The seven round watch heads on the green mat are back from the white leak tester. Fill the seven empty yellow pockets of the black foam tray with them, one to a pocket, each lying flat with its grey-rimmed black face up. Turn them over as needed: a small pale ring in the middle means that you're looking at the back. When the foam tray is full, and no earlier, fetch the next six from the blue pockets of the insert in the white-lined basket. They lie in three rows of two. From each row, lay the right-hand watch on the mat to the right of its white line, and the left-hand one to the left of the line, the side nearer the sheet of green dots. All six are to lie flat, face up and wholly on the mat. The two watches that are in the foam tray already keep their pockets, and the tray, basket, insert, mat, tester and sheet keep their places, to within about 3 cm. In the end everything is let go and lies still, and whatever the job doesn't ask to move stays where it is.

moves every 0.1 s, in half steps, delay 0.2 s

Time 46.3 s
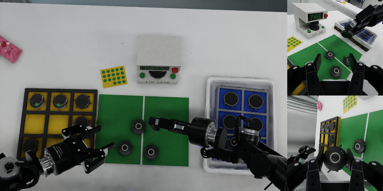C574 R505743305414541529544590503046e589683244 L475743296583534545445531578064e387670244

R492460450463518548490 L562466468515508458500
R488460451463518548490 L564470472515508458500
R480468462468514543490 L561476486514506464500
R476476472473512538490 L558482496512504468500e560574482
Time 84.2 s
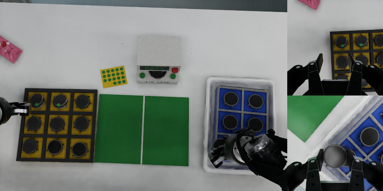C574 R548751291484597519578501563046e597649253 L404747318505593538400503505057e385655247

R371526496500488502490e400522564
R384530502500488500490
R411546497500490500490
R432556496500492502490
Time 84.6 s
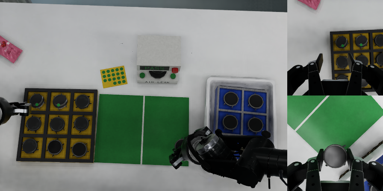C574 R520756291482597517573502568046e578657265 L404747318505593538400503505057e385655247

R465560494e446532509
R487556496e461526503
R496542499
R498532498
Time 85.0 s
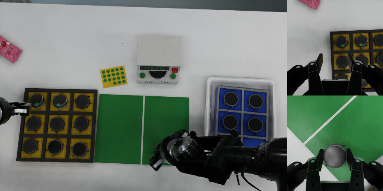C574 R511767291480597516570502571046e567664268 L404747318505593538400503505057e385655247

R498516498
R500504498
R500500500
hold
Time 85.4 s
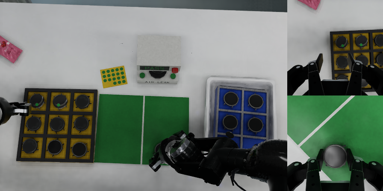C574 R511771290480597516570502571046e565667268 L404747318505593538400503505057e385655247

R500500500500500500514
R500500500500500500512
R500500500500500500509
hold
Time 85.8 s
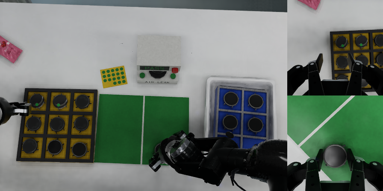C574 R511771290480597516570502571052e565667268 L404747318505593538400503505057e385655247

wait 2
R500478500
R500454500502502500500
R537434508513512506500
R576426509520522514500
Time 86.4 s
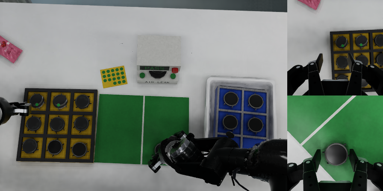C574 R511767290480597516571502571057e570664267 L404747318505593538400503505057e385655247

R618440510522530514507
R638454512524532514507
R641472506522532514500
R637482503520532514500
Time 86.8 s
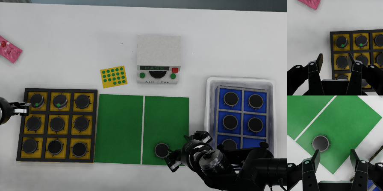C574 R529754292474589537582500558063e587656260 L404747318505593538400503505057e385655247

R622494501518528511500
R608502498517524509500
R582518498511518506500
R563530499507514505500
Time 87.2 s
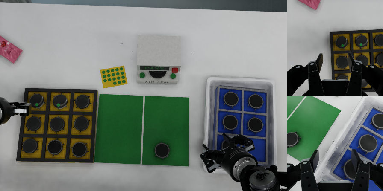C574 R550751293474581553590501543064e601653247 L404747318505593538400503505057e385655247

R531520497504508503500
R515510496
hold
hold
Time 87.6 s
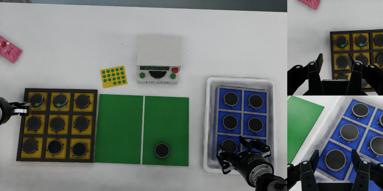C574 R560755293476577559593502536064e604655242 L404747318505593538400503505057e385655247

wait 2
R500510500
R500522500
R498524500
R496520499
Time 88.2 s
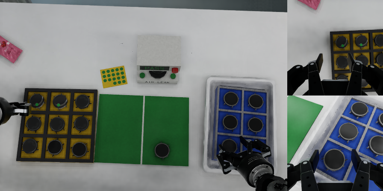C574 R561756293476577559594502535064e604656242 L404747318505593538400503505057e385655247

R498514500
R498510500
R498504500502500500465
R498500502502500500465
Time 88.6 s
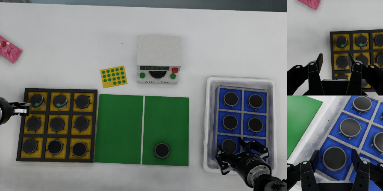C574 R561760293476577559594502535064e603659243 L404747318505593538400503505057e385655247

R500500500500500500477
R502500500500500500483
R502500500500500500483
R500500500500500500483
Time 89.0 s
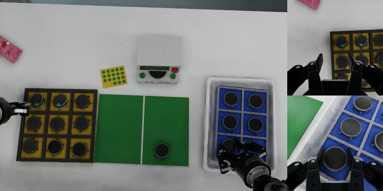C574 R560760293476577559593502536046e603658243 L404747318505593538400503505057e385655247

R500478500
R500454500
R461446503500486500490
R423450501500476500490
R384472500502470502490
R364496499502466502490
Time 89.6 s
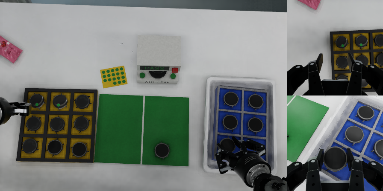C574 R555753293473578557591502541046e603655244 L404747318505593538400503505057e385655247

R353512495500464502490e449550548
R355518495500466502490e442556545
R359528492500468502490
R357530492500466502490
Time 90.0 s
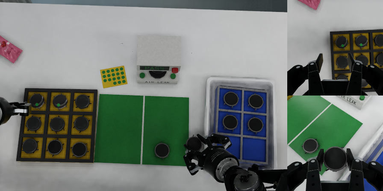C574 R529752293460577549579502561046e595660252 L404747318505593538400503505057e385655247

R363532493500466502490
R371530494502468502490
R391530495502472500490
R404530494500476500490e432540507
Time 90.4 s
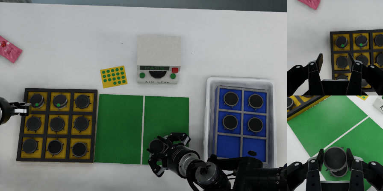C574 R500760292449577537561502579046e578670261 L404747318505593538400503505057e385655247

R430534496500482502490e448540497
R450538493500488502490
R476534496500494500490
R489528494
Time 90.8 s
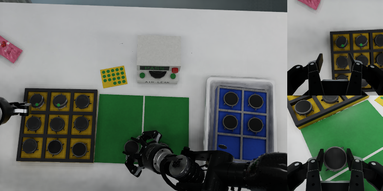C574 R486766292444577531550502586046e567676263 L404747318505593538400503505057e385655247

R499518496
R499506496
hold
hold
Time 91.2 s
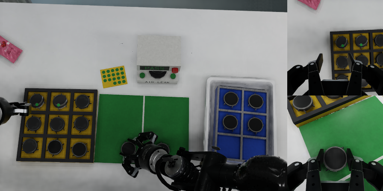C574 R484770291444577530549502587046e563680262 L404747318505593538400503505057e385655247

R498500498500498500514
R498500498500498500512
R500500500500500500509
hold
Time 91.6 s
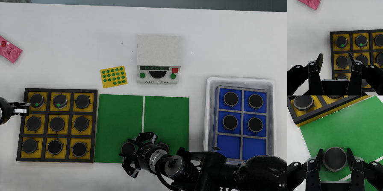C574 R484770291443577529549503587056e563679262 L404747318505593538400503505057e385655247

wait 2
R508480501
R518460503500502498500
R564452517497510495500
R603454524495514495500
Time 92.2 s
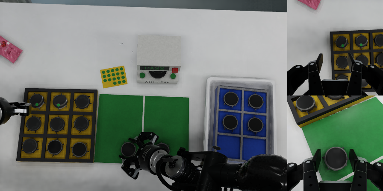C574 R485768291444577529549503587056e566678262 L404747318505593538400503505057e385655247

R634458533495518491508e599448481
R641460532493518491508e598446470
R647464531495520493505
R649466532495520491500
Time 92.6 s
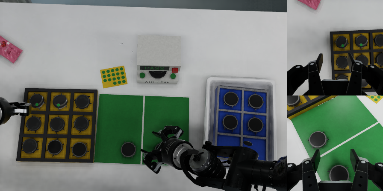C574 R508758295451581531558504582063e582666260 L404747318505593538400503505057e385655247

R649470530493520491500
R647470531493518491500
R649476532495518491500
R650478534495520491500
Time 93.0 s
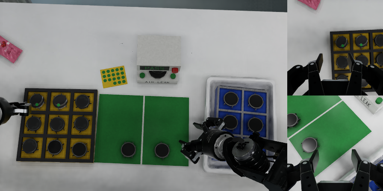C574 R533753300458585532566505575064e595656254 L404747318505593538400503505057e385655247

R645484529495520491500
R639488530495518491500e524486468
R622500523495516491500e516500476
R606510518495516493500
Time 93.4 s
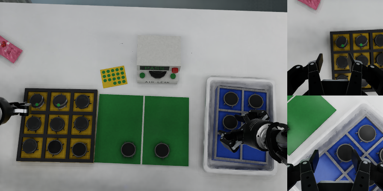C574 R562749306467588533575504566064e602649247 L404747318505593538400503505057e385655247

R567528510497510495500
R539542507499506496500
R511532498
R501512496
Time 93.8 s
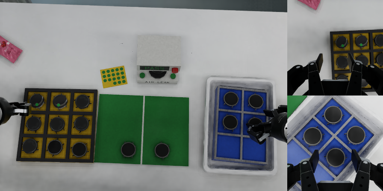C574 R580752310474590534581501559064e603650245 L404747318505593538400503505057e385655247

hold
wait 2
R498512498
R498524498
R500526500
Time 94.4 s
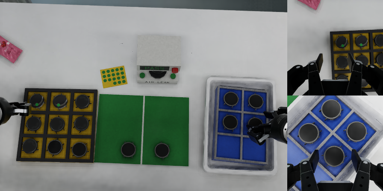C574 R581756309474591533581502558064e602653246 L404747318505593538400503505057e385655247

R500522500
R498516498
R498510498
R502506500500500500464
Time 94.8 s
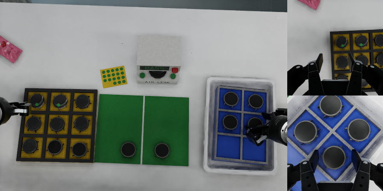C574 R581760309474591533581502558064e601656247 L404747318505593538400503505057e385655247

R502502500500500500464
R500500498500500502476
R500500500500500500483
R502500500500500500483
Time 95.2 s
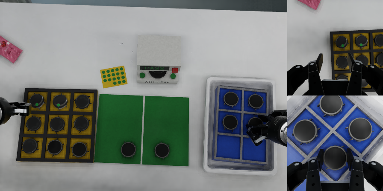C574 R581761309473591533581502559046e601657247 L404747318505593538400503505057e385655247

R500500500500500500483
R498480500
R494458499
R455452502500502500490
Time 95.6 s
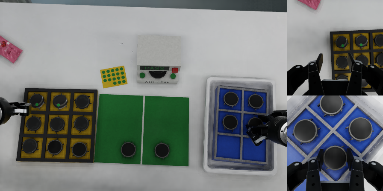C574 R581760309474591533581502558046e601656247 L404747318505593538400503505057e385655247

R416456502
R378468499502502502490
R370478500
R357490496499500504490
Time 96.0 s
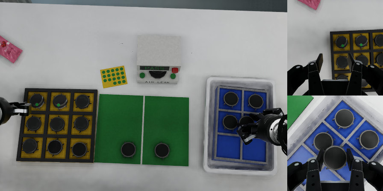C574 R570753309476591533583501556046e601652247 L404747318505593538400503505057e385655247

R357496496500502502490
R355506493
R353514491499498504490
R366526489499500504490
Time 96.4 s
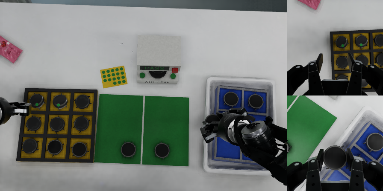C574 R544751309478591535585501553046e594656254 L404747318505593538400503505057e385655247

R378534491
R402546493500500502490
R424556495500502502490
R461560493
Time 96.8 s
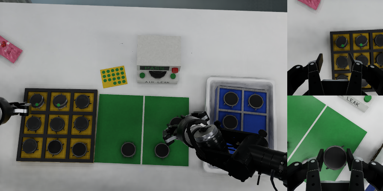C574 R517758308477591535586502552046e579667262 L404747318505593538400503505057e385655247

R483558493
R496544497
R496532497
R496516497
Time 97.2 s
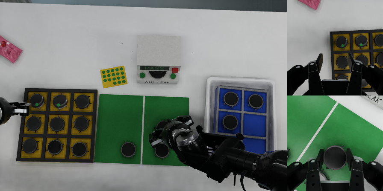C574 R512768308477591535586502551046e571674263 L404747318505593538400503505057e385655247

R496506497
hold
hold
hold
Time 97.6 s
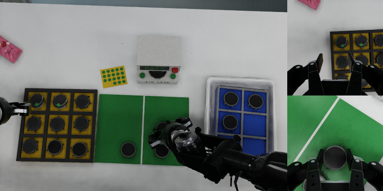C574 R512771307477591535586502551046e569676262 L404747318505593538400503505057e385655247

R498500500500500500514
R500500500500500500512
R500500500500500500509
hold
hold
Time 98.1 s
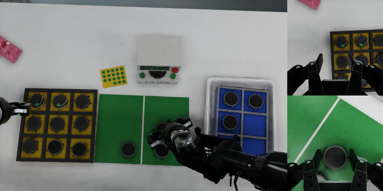C574 R512771307477591535586502551057e570676262 L404747318505593538400503505057e385655247

hold
R504480501
R508460501502502500500
R541440507508506503500
R572434508509508506500
R605432514513510506507
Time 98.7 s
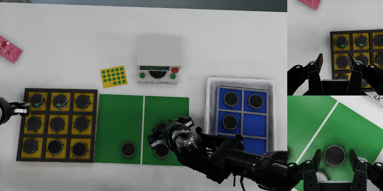C574 R513765307476590536586502550057e573673262 L404747318505593538400503505057e385655247

R617430514515512507507
R628438512513512504505
R630446512513512504500
R628462512513512504500
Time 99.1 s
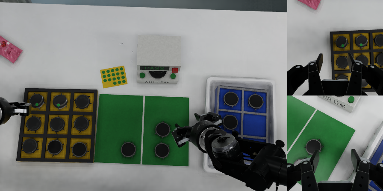C574 R535750309474584547589503545064e593662253 L404747318505593538400503505057e385655247

R622476509511512504500
R599510503508510503500
R581538504508510501500
R543554497504506501500
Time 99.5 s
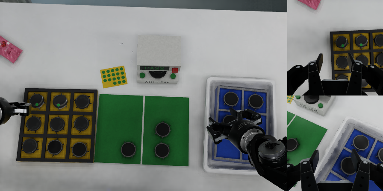C574 R557745312474578556592503539064e603656244 L404747318505593538400503505057e385655247

R515558494
R497534495
R497512495e499514494
Re501508492
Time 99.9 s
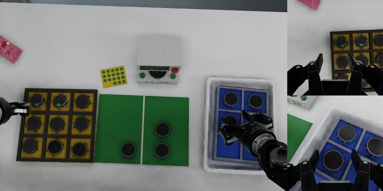C574 R563754312476577559593502536064e604660242 L404747318505593538400503505057e385655247

hold
hold
hold
hold
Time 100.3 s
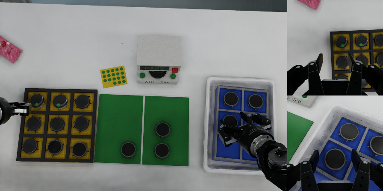C574 R563755312475577558593502536064e603662241 L404747318505593538400503505057e385655247

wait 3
R500510500502502500500
R500522500
R496526499
R494522499
R494516497
R495512495
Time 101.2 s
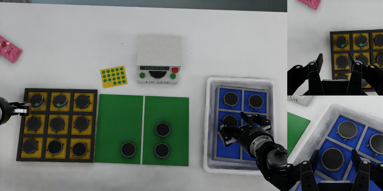C574 R564758312476577560594502535064e602664242 L404747318505593538400503505057e385655247

R494508497500500502464
R496504497500500502464
R496502497500498500477
R496502499500498500483
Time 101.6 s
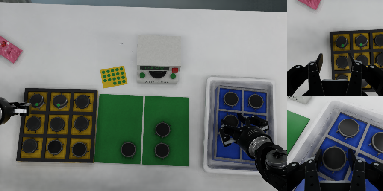C574 R563760312476577560594502535049e602665242 L404747318505593538400503505057e385655247

R498502500498500500483
R498502500498500500483
R496478499
R496456499
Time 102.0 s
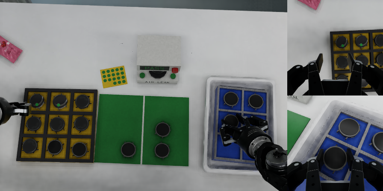C574 R563760312476577559593503535046e602665242 L404747318505593538400503505057e385655247

R459446501502494500490
R421448501502488500490
R379470495502484502490
R361492496502482502490
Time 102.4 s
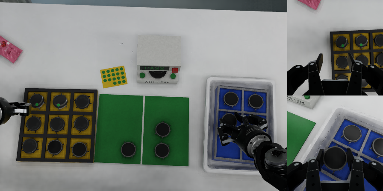C574 R558753311475577558593502538046e602662243 L404747318505593538400503505057e385655247

R347512490499480504490
R349516492500480502490e434560541
R351524493500482502490e423564535
R352530489499482504490
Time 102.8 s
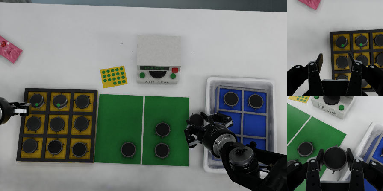C574 R532752310468577555587501548046e594667250 L404747318505593538400503505057e385655247

R360532488500482502490
R370532490500484500490
R386532490500486502490
R400532491500486502490
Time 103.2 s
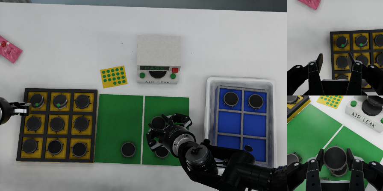C574 R505758309462577551581502558046e577678257 L404747318505593538400503505057e385655247

R428536492498490500490
R446536493500492500490e447532487
R472534495e469528482
R489530492
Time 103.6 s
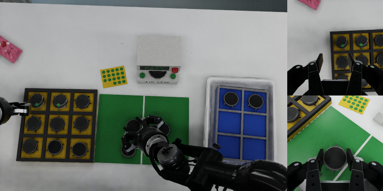C574 R488765309458577548576502565046e563684259 L404747318505593538400503505057e385655247

R496514497
R496504497
hold
hold
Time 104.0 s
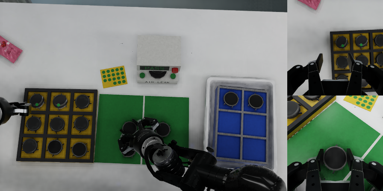C574 R485770308457577548576502565046e559688256 L404747318505593538400503505057e385655247

R498500500500500500514
R498500500500500500512
R498500500500500500509
hold
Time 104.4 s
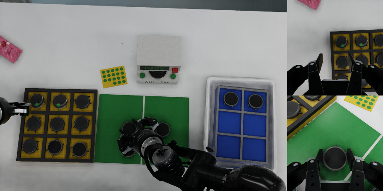C574 R485770308457577548576502565052e559688256 L404747318505593538400503505057e385655247

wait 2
R508482501
R514464502
R552456515502504502500
R588458521502508502500
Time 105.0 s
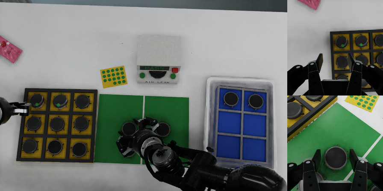C574 R485768307457577547576502565057e561686257 L404747318505593538400503505057e385655247

R621462529502512500507
R629462530502510500507
R635466531504510501500e593464467
R636468534504512501500e586464460
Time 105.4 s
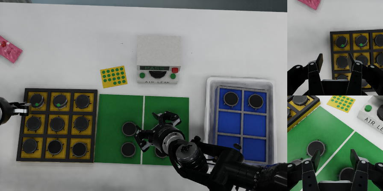C574 R502760311457576550578503562061e576680256 L404747318505593538400503505057e385655247

R640476526502512500500
R637474528502512500500
R637476528502512498500
R637476530504512499500
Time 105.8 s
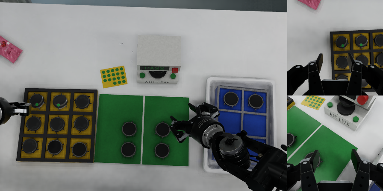C574 R532753317460574554583504556064e593671249 L404747318505593538400503505057e385655247

R639478532504512499500
R639482530504512501500
R631488527502510500500
R624496523502510498500
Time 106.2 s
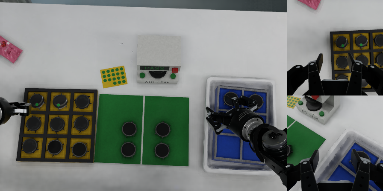C574 R554749322463572558586503551064e601665243 L404747318505593538400503505057e385655247

R604504522502510498500e504510489
R590512518502508500500
R555530510502506502500
R530542505
